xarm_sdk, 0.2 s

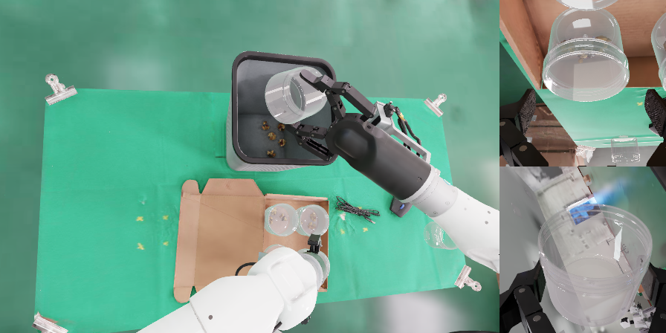R 651 23 402, 63 77 -9, -38 21 -90, 80. L 332 -131 86, -10 -49 -87, 98 -18 -1, 97. Camera 459 197 850, 16 -22 -96, -6 -98 21
right.set_servo_cartesian([651.1, 23.1, 401.8, -95.8, 25.2, -41.8])
right.set_gripper_position(695)
left.set_servo_cartesian([331.7, -130.8, 86.4, -179.5, 29.9, 79.6])
left.set_gripper_position(847)

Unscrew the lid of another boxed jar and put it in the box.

right.set_servo_cartesian([651.9, 22.0, 399.9, -95.1, -2.1, -39.6])
right.set_gripper_position(540)
left.set_servo_cartesian([328.3, -131.7, 65.4, -179.8, 29.5, 79.4])
left.set_gripper_position(850)
